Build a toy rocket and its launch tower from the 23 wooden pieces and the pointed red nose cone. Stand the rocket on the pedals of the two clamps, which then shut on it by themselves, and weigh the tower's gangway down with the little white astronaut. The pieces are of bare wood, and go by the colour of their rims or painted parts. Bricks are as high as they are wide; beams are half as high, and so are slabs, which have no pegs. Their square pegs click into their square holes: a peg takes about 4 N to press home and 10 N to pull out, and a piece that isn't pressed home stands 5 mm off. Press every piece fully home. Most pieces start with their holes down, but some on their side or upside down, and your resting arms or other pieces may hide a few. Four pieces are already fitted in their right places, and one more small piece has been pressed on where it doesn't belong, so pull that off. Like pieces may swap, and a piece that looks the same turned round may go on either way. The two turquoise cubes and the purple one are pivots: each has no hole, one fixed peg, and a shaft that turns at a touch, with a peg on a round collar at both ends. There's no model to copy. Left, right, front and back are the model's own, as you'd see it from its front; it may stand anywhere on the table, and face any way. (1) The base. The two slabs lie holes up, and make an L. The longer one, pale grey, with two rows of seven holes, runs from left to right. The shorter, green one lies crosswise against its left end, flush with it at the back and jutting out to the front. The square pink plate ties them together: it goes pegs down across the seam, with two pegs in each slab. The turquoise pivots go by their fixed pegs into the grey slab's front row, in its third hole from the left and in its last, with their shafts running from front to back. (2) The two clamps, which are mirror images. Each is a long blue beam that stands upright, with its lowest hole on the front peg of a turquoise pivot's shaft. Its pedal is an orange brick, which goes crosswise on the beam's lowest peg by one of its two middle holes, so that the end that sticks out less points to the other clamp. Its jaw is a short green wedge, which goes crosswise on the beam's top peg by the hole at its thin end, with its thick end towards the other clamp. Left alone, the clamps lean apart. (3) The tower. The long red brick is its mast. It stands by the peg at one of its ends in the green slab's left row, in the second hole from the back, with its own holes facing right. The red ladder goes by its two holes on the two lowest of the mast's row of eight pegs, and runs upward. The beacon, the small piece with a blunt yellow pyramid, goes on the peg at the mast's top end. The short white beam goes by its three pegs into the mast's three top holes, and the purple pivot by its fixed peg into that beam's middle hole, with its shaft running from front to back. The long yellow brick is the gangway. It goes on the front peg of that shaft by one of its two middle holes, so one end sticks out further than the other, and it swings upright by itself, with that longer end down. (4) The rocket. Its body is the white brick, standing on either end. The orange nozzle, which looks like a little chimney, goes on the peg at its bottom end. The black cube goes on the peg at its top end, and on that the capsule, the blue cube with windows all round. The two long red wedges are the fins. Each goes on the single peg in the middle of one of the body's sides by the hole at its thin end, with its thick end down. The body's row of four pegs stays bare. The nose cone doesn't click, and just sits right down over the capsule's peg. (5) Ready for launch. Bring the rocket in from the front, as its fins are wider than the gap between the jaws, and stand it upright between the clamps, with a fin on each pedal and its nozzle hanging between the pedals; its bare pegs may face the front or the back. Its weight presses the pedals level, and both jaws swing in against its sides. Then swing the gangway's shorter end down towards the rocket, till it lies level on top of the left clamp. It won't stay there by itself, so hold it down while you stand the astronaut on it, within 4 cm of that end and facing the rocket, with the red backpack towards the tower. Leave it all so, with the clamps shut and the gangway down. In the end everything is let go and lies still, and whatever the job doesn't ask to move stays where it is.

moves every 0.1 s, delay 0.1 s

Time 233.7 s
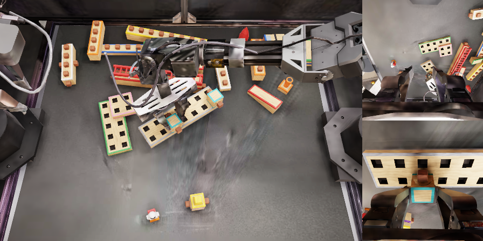C566 R495666321517596478417502444031 L430611311531595500500500600035

R498511492500495501490
R499504492500497501490
R500500493
R499499493
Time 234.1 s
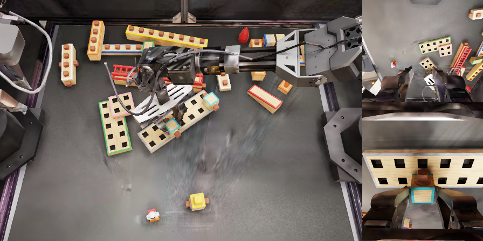C566 R494670321517596479420501440031 L430611311531595500500500600035

R499498494
R500498493
R499498494
R499497497
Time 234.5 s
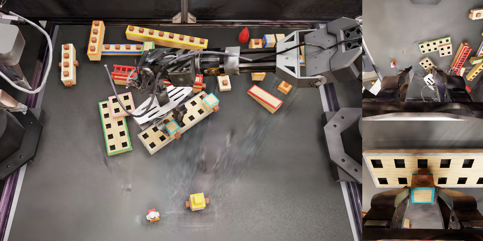C566 R494670320517596479421501439031 L430611311531595500500500600035

R499496498
R499497500
R500497500
R499497500
R499497500
R499497501
R500498501
R500498501
R499498500
R499497501
R499497500
R499497500
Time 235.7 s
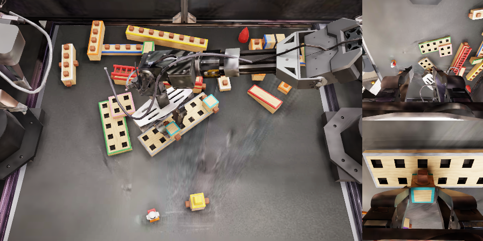C566 R494670319517596479421501439031 L430611311531595500500500600035

hold
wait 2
R500502500
R500505500
R500506500
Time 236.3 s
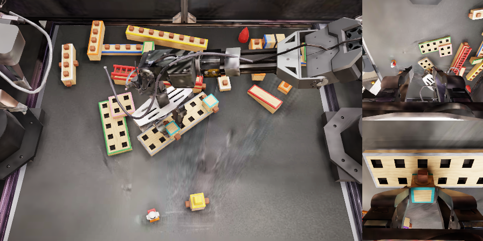C566 R494670319517596479421500439031 L430611311531595500500500600035

R501508500
R502509500
R501510500
R501511499
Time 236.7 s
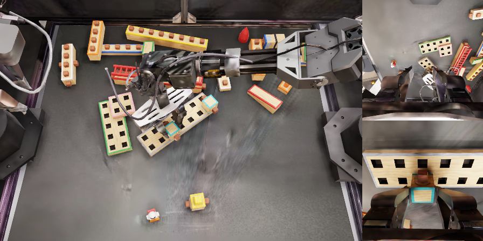C566 R494671319516597479421500439031 L430611311531595500500500600035

R501513500
R502515500
R503516500
R504515500
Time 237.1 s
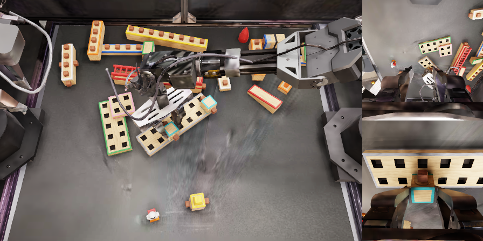C566 R493671319514597480421499439031 L430611311531595500500500600035

R504514499
R504513499
R503513500
R504513500
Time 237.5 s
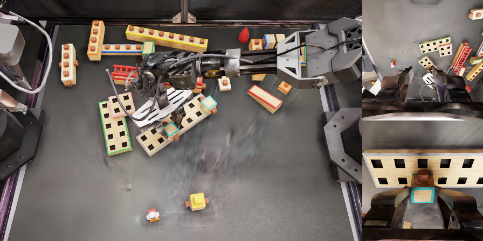C566 R493672319514597480421499439031 L430611311531595500500500600035

R503512500
R503508499
R500500500500500500490
hold
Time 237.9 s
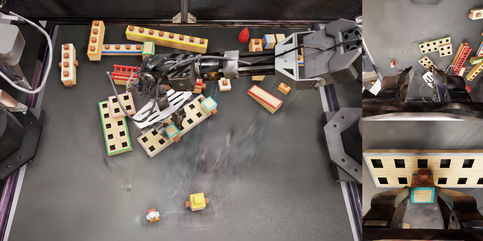C566 R494673319515597479421499439031 L430611311531595500500500600035

R500499500
R499498500
hold
R500499500500500500524 L500501500500500500534
R499499500500500500524 L500500501500500500534
R499499500500500500520 L500500501500500500521
hold
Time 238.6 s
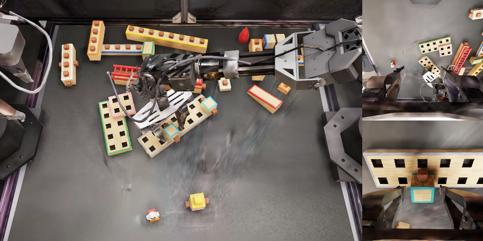C566 R494673319516597479421500439052 L430611311531595500500500600066

hold
hold
hold
hold
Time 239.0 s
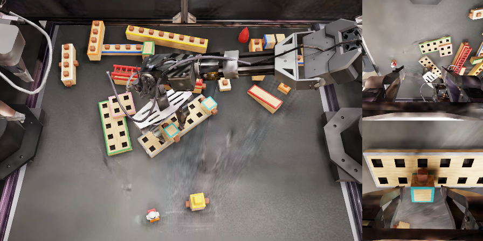C566 R494673319516597479421500439054 L430611311531595500500500600068

hold
R500489502
R498478503500499501500
R500461504501497503500
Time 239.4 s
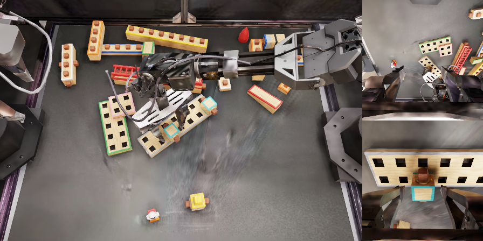C566 R494672319516596479421500438054 L430611311531595500500500600068

R502446504501495505500
R509429502502492509500 L509505503500498501500
R517421498503489511500 L517511506500497503500
R530424494504486511500 L528520512500496505500
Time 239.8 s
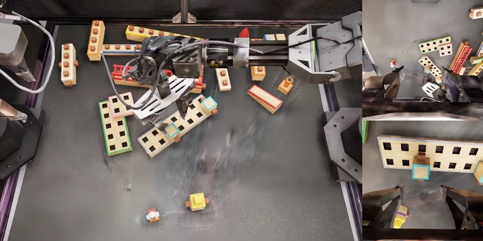C566 R495656320513597481426497433054 L431612311531595500499500600068

R538429489504484511500 L536525516500495507500
R545435487504483511500 L541535522500493508500
R549440487504483511500 L543541526500492509500
R554447489505484511500 L540546530499492508500
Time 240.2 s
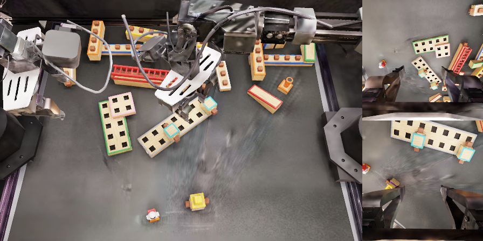C566 R510630316502599487443490418054 L446625319519598503491499600068

R558451490505484512500 L537548531499492507500
R562459491506483512500 L531550532499492507500
R565466492506482511500 L527552532498493507500
R568476493507482511500 L521549531498494506500
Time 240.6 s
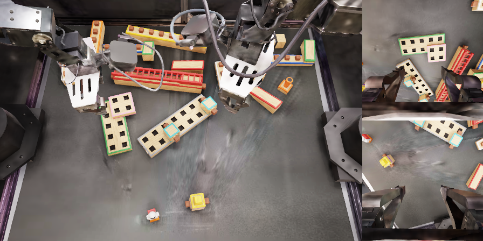C566 R530613313489599492463489408054 L457645330507600503482499598068

R571483495507482511500 L517546529498494504500
R567492496507482510500 L513539523499495503500
R563500498507483509500 L509533519499496502500
R552508499507486507500 L507524514499497501500
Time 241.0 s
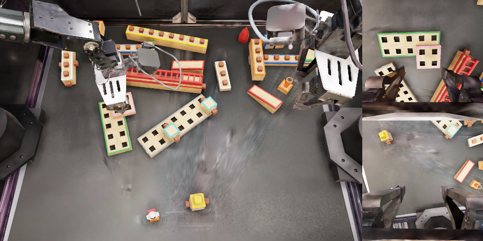C566 R552607312477597496483492402054 L460660338500600501476499597068

R543511499506488506500 L505517512499497500500
R531513500505491503500 L505507507
R523514501504493502500 L506499504
R512512501503496500500 L505496501
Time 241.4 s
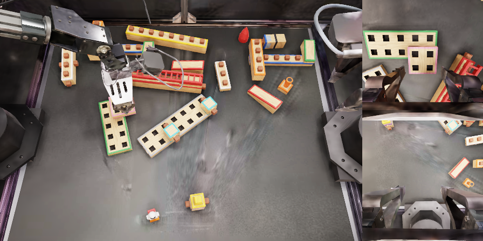C566 R567608311469595499497498400054 L460667341498600499474500596068

R504510500502498499500 L505494501
R500509500501499497500 L505494501
R498508500 L505494500
R498509500 L504495500
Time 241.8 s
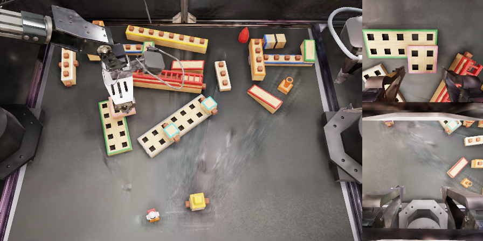C566 R569608311467594500500499400054 L461667342498600499473500596068

R499509500500499497500 L503496500
R498507500 L502496500
R498504500 L501496500
R499503501 L501497500
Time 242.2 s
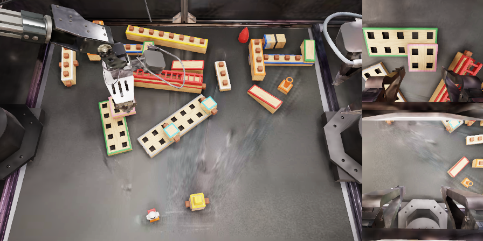C566 R569610311469595499501500400054 L461667342499600499473500596068

hold
hold
hold
hold
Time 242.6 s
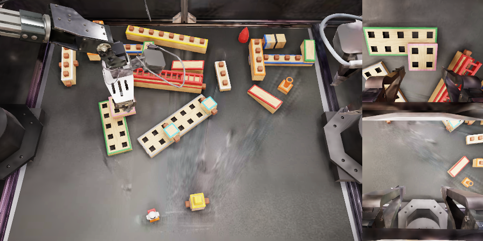C566 R569611311469595499501500400054 L462666342500600500473500596068

hold
L500502500
L500504500
L499506500
L499508500501500501500
L497511499
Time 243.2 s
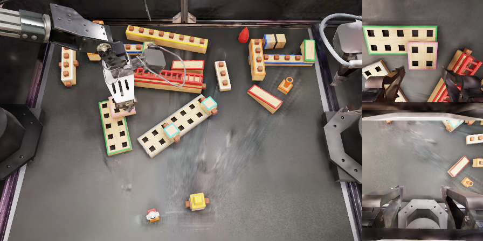C566 R569611311469595499501500400054 L462666342501600500473500596068

L496513499
L496514498
L494515497
L493516497
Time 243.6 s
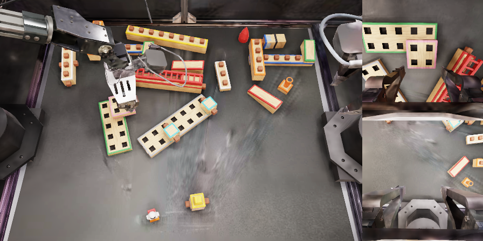C566 R569611311469595499501499400054 L463668343502600501473500596068

L493516497499501503500
L493516497
L494516497
L493516497
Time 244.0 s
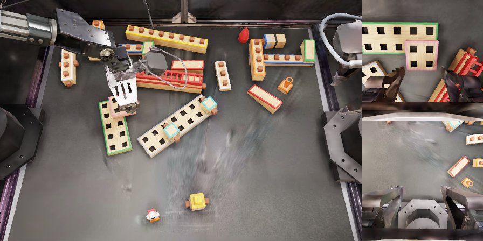C566 R569611311469595499501499400054 L463670343502600501473500596068

L493516497
L493516497
L492516497
L492513497
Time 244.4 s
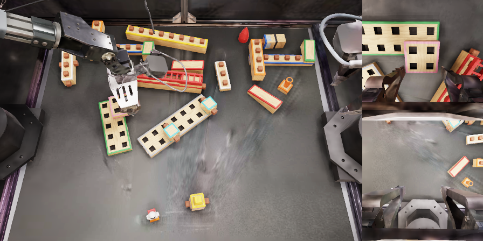C566 R569611311469595499501499400054 L464673343502600501473500596068

L492510497
L492509497
L493508497
L493508498
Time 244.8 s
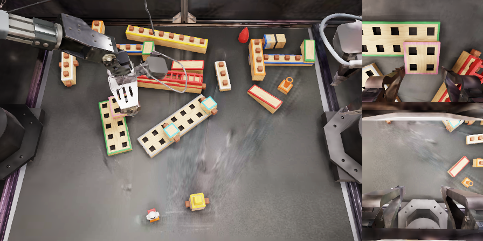C566 R569611311469595499501499400054 L463674343501600501473500596068

L494506498
L497504499
L499502500
hold
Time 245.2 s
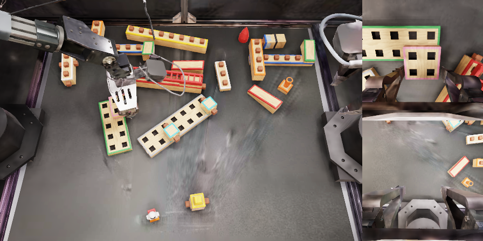C566 R569611311469595499501499400054 L462676342500600500473500596068

hold
hold
L499500499500500500460
L500499500500499500460
L500499500500500500460
